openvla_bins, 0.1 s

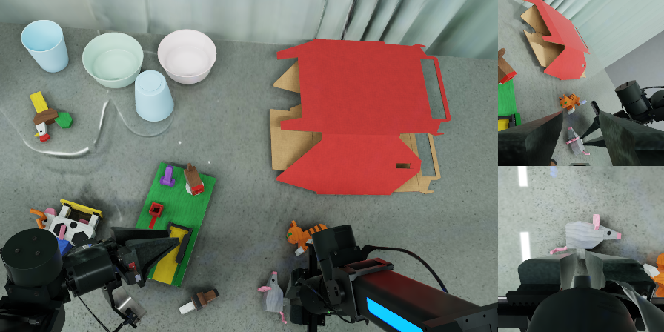R 71 238 817, -40 35 85, 5 -91 41, 12. L -123 107 686, 84 -28 46, 51 13 -85, 40. Camera 853, 8 -40 -91

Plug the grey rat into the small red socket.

121 116 119 140 124 125 0 129 127 129 128 128 128 128
